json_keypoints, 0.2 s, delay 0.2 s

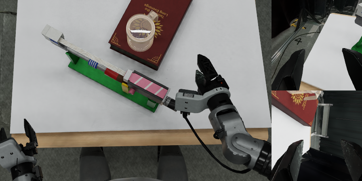R 308 -170 245, 87 22 -45, 45 6 89, 52. L 185 279 208, 89 32 -33, 34 -94 -1, 52. Camera 125 -11 952, 18 -1 -98, -4 -100 0
{"right": {"points": [204.3, -196.3, 298.7, 292.1, -172.7, 212.4, 324.5, -168.0, 276.9]}, "left": {"points": [78.6, 240.4, 248.1, 197.2, 244.6, 207.7, 172.9, 312.7, 208.2]}}

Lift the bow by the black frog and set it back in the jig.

{"right": {"points": [214.3, -191.8, 309.0, 292.2, -174.7, 212.1, 325.1, -146.5, 271.2]}, "left": {"points": [78.9, 240.1, 248.1, 197.3, 244.8, 207.8, 173.3, 312.0, 208.3]}}
